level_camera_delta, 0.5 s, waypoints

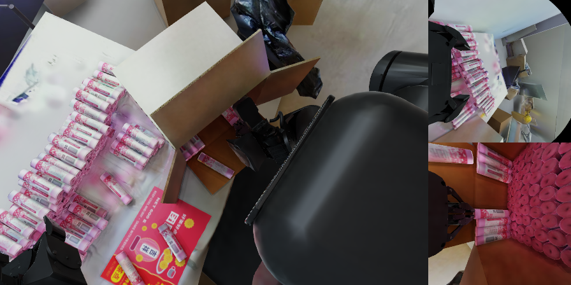R 78 921 228, -37 82 44, 76 -1 65, 5. L -397 668 -63, -53 57 64, 77 1 63, 105. Camera 946, 0 98 19, 100 0 0

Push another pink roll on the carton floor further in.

R495471468501493501545
